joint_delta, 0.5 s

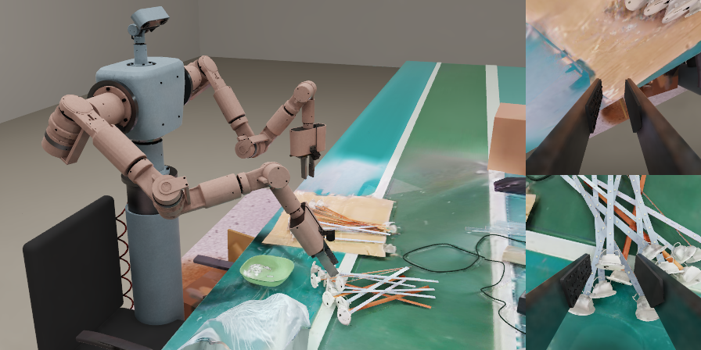R joints -33 81 42 -64 31 71 23, 667 -173 57, 53 13 -84, 24 -97 0, 53. L joints -126 -102 92 -105 13 140 37, 433 409 102, 2 0 -100, -58 -81 -1, 27. Camera 978 -1621 863, -32 88 -34, 94 34 0

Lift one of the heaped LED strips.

R494510500525494480496499 L500500500500500500500499
